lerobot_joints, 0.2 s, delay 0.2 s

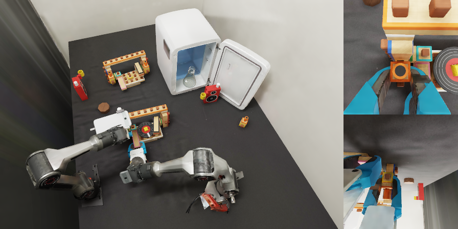R joints 70 114 -79 -47 58 56, 215 109 36, 62 16 -77, -25 97 0, 29. L joints 21 80 -50 32 58 52, 256 168 72, 47 13 -87, 26 -97 0, 29. Camera -191 -45 1030, 51 -3 -86, -3 -100 1
{"right_j1.pos": 70.4, "right_j2.pos": 114.0, "right_j3.pos": -79.2, "right_j4.pos": -46.5, "right_j5.pos": 57.9, "right_j6.pos": 55.8, "right_grip.pos": 22, "left_j1.pos": 20.8, "left_j2.pos": 79.7, "left_j3.pos": -50.1, "left_j4.pos": 31.9, "left_j5.pos": 58.1, "left_j6.pos": 52.4, "left_grip.pos": 22}

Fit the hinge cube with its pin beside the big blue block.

{"right_j1.pos": 71.6, "right_j2.pos": 114.2, "right_j3.pos": -78.8, "right_j4.pos": -44.5, "right_j5.pos": 56.6, "right_j6.pos": 55.0, "right_grip.pos": 0, "left_j1.pos": 24.3, "left_j2.pos": 80.8, "left_j3.pos": -50.7, "left_j4.pos": 35.7, "left_j5.pos": 55.2, "left_j6.pos": 55.0, "left_grip.pos": 0}
